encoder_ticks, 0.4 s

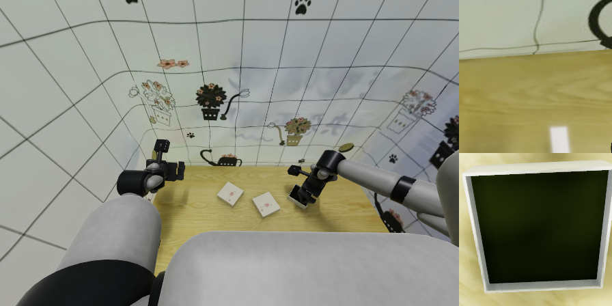R joints -21 55 -44 -108 10 66 -34, 420 -273 64, 2 0 -100, 76 -65 2, 88. L joints 28 27 23 -145 24 65 -10, 467 289 179, 74 -8 -67, -9 -100 1, 89. Torso joints 686. Base. Camera 63 58 687, 69 1 -72, 1 -100 0
1805,2677,1543,821,2159,2803,1666,88,2369,2360,2306,402,2319,2783,1935,89,686,0,0,2048

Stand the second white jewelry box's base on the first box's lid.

1597,2425,1324,1129,2004,2944,1466,90,2369,2360,2306,402,2319,2783,1935,89,686,0,0,2048
